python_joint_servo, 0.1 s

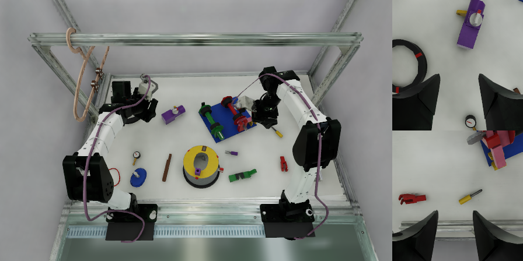R joints 10 106 98 -79 -10 -76, 343 -249 158, 0 18 -98, 100 -7 -1, 50. L joints -2 84 68 -27 22 28, 399 239 188, 64 -40 -66, -60 -79 -11, 54. Camera -167 16 969, 51 3 -86, -1 -100 -4
right.servo_j([0.180, 1.858, 1.705, -1.385, -0.172, -1.322])
right.gripper.move(0.050)
left.servo_j([-0.042, 1.472, 1.185, -0.476, 0.376, 0.484])
left.gripper.move(0.054)

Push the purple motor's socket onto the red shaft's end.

right.servo_j([0.120, 1.818, 1.617, -1.388, -0.121, -0.791])
left.servo_j([-0.118, 1.700, 1.234, -0.242, 0.473, 0.642])
left.gripper.move(0.053)
